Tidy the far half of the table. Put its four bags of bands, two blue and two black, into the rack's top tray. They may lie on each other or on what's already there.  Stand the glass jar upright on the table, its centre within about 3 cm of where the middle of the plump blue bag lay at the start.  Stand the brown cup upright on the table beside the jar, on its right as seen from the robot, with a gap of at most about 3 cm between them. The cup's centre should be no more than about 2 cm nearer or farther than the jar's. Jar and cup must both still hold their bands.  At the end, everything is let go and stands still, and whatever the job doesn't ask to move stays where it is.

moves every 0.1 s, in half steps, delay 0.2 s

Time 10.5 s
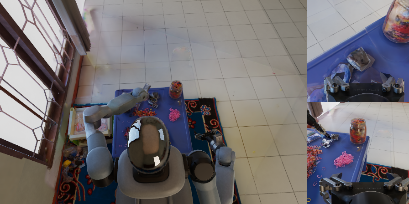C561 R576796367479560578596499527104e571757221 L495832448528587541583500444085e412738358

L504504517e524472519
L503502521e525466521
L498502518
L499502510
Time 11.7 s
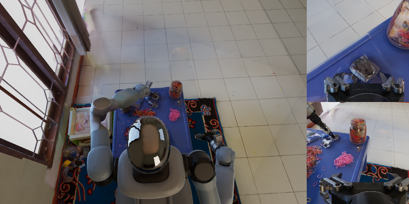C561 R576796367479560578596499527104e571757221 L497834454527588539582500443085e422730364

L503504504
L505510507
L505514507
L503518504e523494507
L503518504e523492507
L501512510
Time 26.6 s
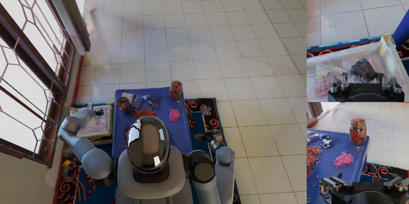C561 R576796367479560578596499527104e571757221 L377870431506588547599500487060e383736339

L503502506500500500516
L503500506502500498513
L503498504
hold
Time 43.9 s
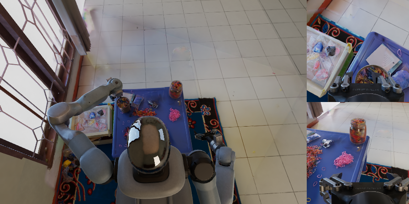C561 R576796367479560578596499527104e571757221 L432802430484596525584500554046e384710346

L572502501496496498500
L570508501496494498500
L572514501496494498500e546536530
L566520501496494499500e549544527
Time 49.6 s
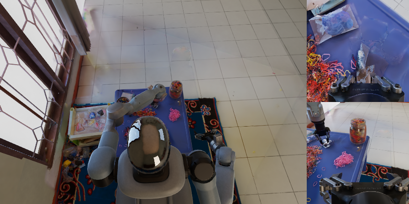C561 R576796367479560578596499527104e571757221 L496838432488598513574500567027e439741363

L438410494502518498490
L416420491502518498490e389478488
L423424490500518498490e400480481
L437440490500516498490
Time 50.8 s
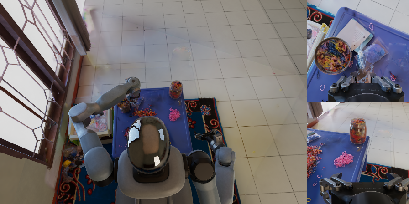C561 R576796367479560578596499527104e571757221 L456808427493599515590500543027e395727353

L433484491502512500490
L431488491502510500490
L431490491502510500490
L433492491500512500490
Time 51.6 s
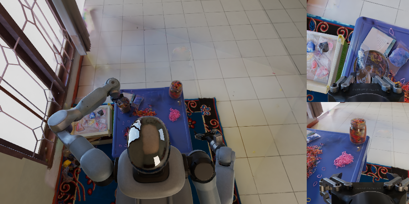C561 R576796367479560578596499527104e571757221 L426806422496598517596499527027e376720336

L430514493500512500490
L431524489500510500490
L433530489500510500490
L433532489500510502490e492412497
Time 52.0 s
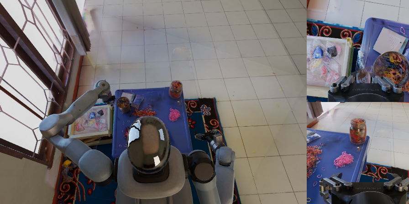C561 R576796367479560578596499527104e571757221 L413810420498598518598498519027e371714331

L428530495501512504490
L430538493499512504490
L437544492500510502490e505468507
L442548495500510502490
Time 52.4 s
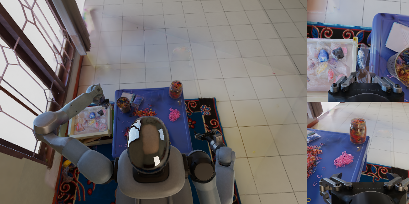C561 R576796367479560578596499527104e571757221 L401818418500598518599498510027e369705330

L448552495500510502490
L455558492500510502490
L457562490500510502490e512506518
L459564493500510500490e515504524
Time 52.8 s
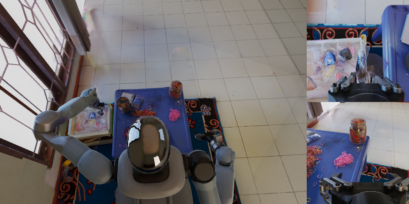C561 R576796367479560578596499527104e571757221 L392829417501598518600499502027e370704331

L456560494500510502490
L454560494500508502490
L459564493498510502490
L460564495498510502490e523524527
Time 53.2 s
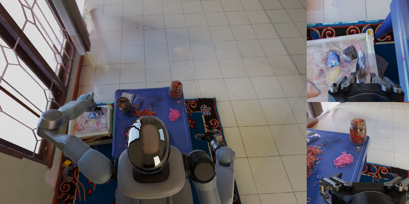C561 R576796367479560578596499527104e571757221 L384842415502598518600499494027e373708335

L458562495500510502490e524526529
L459564493500510502490
L461562493500508502490
L476540497
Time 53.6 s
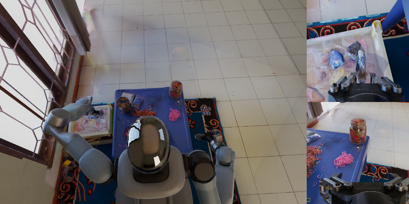C561 R576796367479560578596499527104e571757221 L378853414503598518599499488027e376713339

L482534498500506502490
L490534503500506500490
L488536498500506500490
L488528500
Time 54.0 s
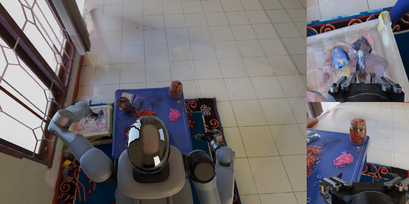C561 R576796367479560578596499527104e571757221 L374862413504598518599499483027e379720341

L492524499
L498520500500504500490e516512514
L500514502e516508514
L496510501
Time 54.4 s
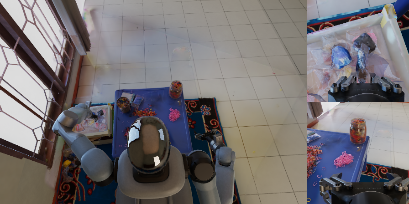C561 R576796367479560578596499527104e571757221 L373867413504598518598499481027e382724343

L496510501
L500512500500502500490
L502512500
L502508502500502500516
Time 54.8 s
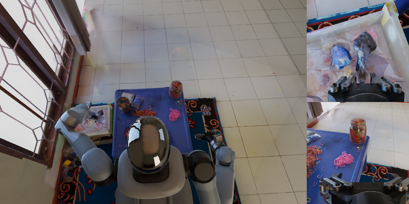C561 R576796367479560578596499527104e571757221 L372869413504598518598500480027e384726344

L502506500500502500516
L502504500500502500514
L502502500500500500505
hold
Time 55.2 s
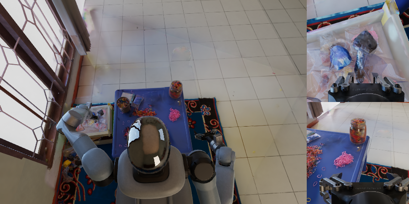C561 R576796367479560578596499527104e571757221 L372870413504598518598500479041e384727344

L504500502
L504500502
L504500502
hold
hold
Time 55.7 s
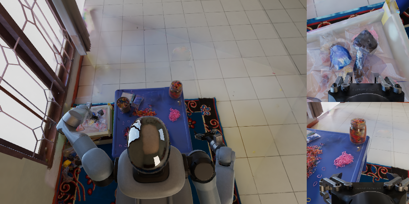C561 R576796367479560578596499527104e571757221 L372870413504598518598500479042e384727344

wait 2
L504464501500502500500
L508430501500506500500
L520400515500508500537
L538392521500508500537
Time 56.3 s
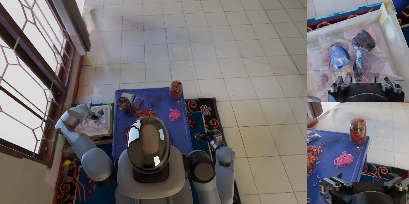C561 R576796367479560578596499527104e571757221 L373861413504598517597500477047e382719343

L554392531502508498527
L558396534500508498509
L560398534500510500500
L560396538502510500500
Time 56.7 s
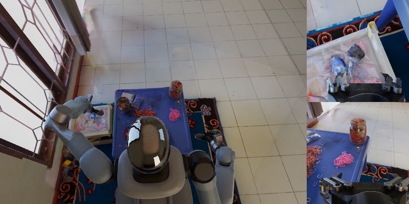C561 R576796367479560578596499527104e571757221 L383840419505598516596499472078e379704342

L564398537502510500500
L564400538502508500500
L575408542500510498500
L579414543500510498500e549436529
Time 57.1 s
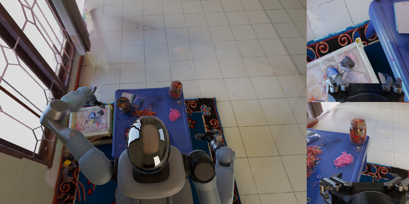C561 R576796367479560578596499527104e571757221 L395821426506599516594500467079e383692343

L574434538502508500500e558438534
L557450530502508502500
L550468521500506502500
L555470523500504500500e555466527
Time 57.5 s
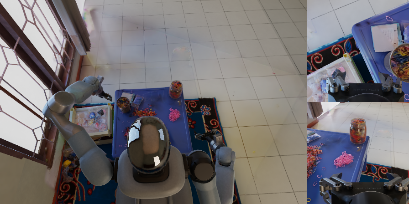C561 R576796367479560578596499527104e571757221 L410809433508598516592499461079e392683349

L561476528500506502500e561470530
L557480528501506504500
L559490524502506502500
L565494525e557490528
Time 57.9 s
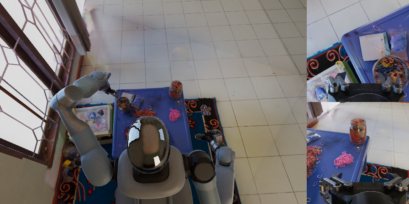C561 R576796367479560578596499527104e571757221 L423805438508598516591500458079e402679354

L568502523500504500500e565494531
L560506522500506502500
L558514520500506500500
L562522516500506500500
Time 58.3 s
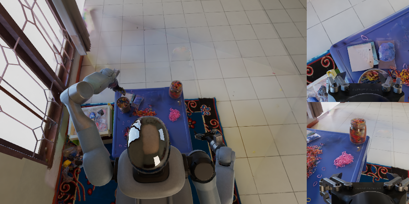C561 R576796367479560578596499527104e571757221 L436805442508598516589500455079e411679359

L565530514500506500500e557520526
L561536512500506500500e557522526
L549546508500506502500
L544552504500504502500
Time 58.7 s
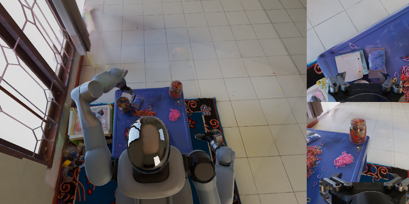C561 R576796367479560578596499527104e571757221 L451811445510598515587499451079e421684364

L542556501500506500500
L542552499
L522536501
L518530500500502500500
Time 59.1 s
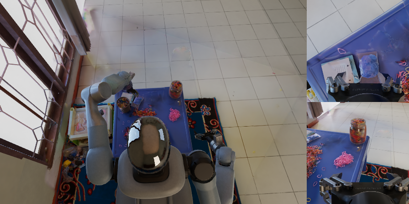C561 R576796367479560578596499527104e571757221 L459822444510598514585499448079e428691367

L514530502
L517532496500504500500
L508518499
L506512501
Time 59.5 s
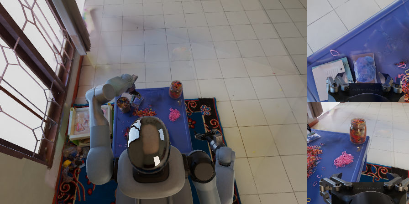C561 R576796367479560578596499527104e571757221 L462827444510598514585499447079e430695368

L504514501
L506518499
L506514499
L504508501
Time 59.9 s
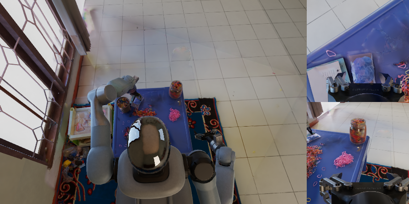C561 R576796367479560578596499527104e571757221 L463830444510598514584499446079e431698369

L504506501500502500500
L504508501
L504512501
L502510500
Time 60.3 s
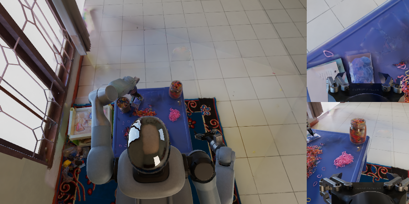C561 R576796367479560578596499527104e571757221 L464832444510598514584499446079e432699369

L500506500e492508499
Le490504499
hold
hold
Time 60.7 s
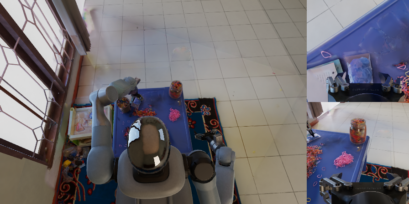C561 R576796367479560578596499527104e571757221 L465833444510598514584499446079e432701369

hold
hold
hold
hold
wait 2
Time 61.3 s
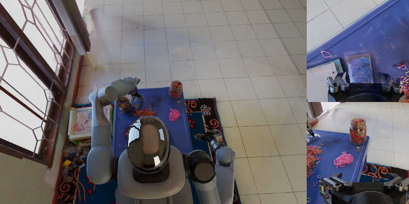C561 R576796367479560578596499527104e571757221 L464833444510598514584499446079e431701369

L496506501
L494512501
L494516501
L494518503
L496512501
L500510502
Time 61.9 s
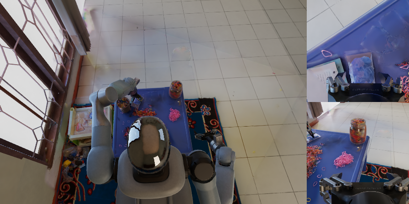C561 R576796367479560578596499527104e571757221 L463836444510598514584499446079e431703369

L502510502
L504512502
L504512502
L504512502
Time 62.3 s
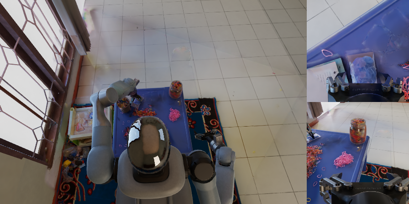C561 R576796367479560578596499527104e571757221 L463838444510598514584499446079e432706369

L502512502
L502508502500502500463
L502502500502502500463
L502500500502500500473
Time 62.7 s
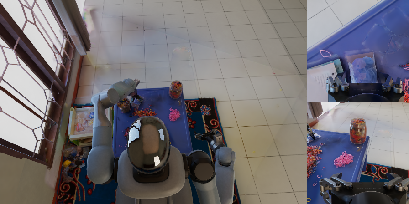C561 R576796367479560578596499527104e571757221 L463840445510599514584499445069e432707369

L502500496498500500481
L502500498498500500481
L502500500500500500481
hold
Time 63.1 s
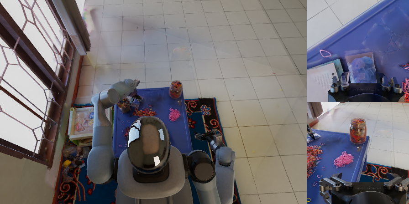C561 R576796367479560578596499527104e571757221 L463840445510598514584499445062e432707369

hold
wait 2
L500470500500498500490
L500440500500494500490
Re531474492 L497438510502494500490
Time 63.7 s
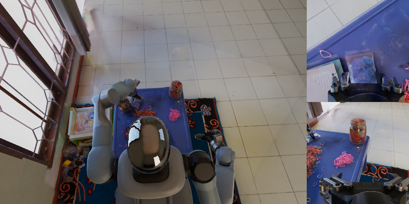C561 R576796367479560578596499527104e573756221 L463837444510599514584499446062e432704369

Re540464489 L494440513502494498490
R497506496 L491436511500494498490
L486422518502492500490
Re533470494 L492442517e483466492
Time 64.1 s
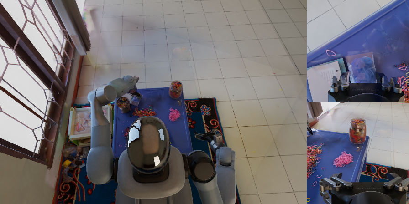C561 R576796367479560577596498527104e576753220 L462827445509599514586499450062e430697368

Re541462493 L485448510502496498490e487464490
R501504496 L471442506502492498490
L458428513502490500490
L472456511e509460491
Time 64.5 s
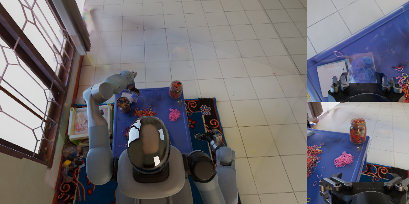C561 R576796367479560578596499527104e580750220 L459815447510598516589499454062e427689366

Re537466497 L460472501502496502490
Re539464497 L445474489502492500490
R499504496 L454476494502494500490
L457484492502494500490
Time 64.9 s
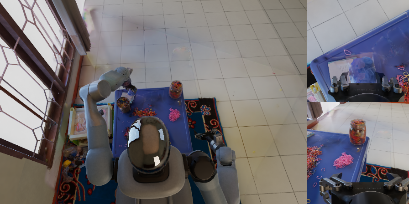C561 R576796367479560578596499527104e582748219 L451808447509598516591499458062e425681364

L448488483500494500490
Re528474500 L424488480500492500490
Re532470500 L426490480502492500490
L428498477502492500490
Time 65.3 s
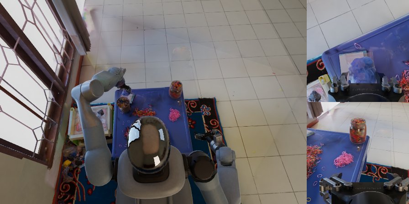C561 R576796368480559578597499526104e584746219 L440805444508598517593499462062e418677361

L429502475500492500490
L429506475500492500490e482484486
Re526474503 L430508477502492500490e487484488
Re530472504 L429514475500492502490
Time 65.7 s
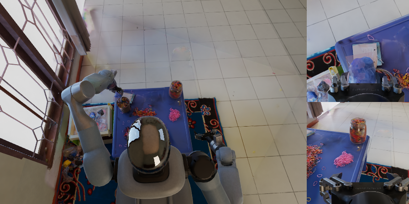C561 R576796367479560578596499526104e587742219 L426806439508598518595498468062e411674357

L431518473500492500490
L433522475502492500490
L435526471500492500490
R493502525e539498525 L437532474500492502490e486508496
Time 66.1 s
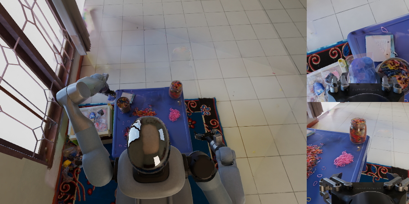C561 R576796367479560578596499527104e592741221 L411810434506598519596499473062e406674354

R486506549e560514548 L439538472500492500490e488512498
R480510560 L441542470500492500490
R480512564500498500500 L441542472500492500490
R479510566 L443546472500492502490
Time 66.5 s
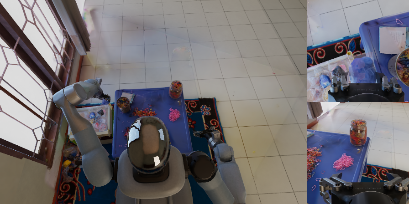C561 R573797377479560577596499527104e599744229 L400817428505598520598499479062e401677353

R481512566502498500500e557520576 L445546475500492502490
R481512566e562510579 L445548475500492500490
R482516562 L445550475500492500490
R482514564500498500500 L445552475500492500490
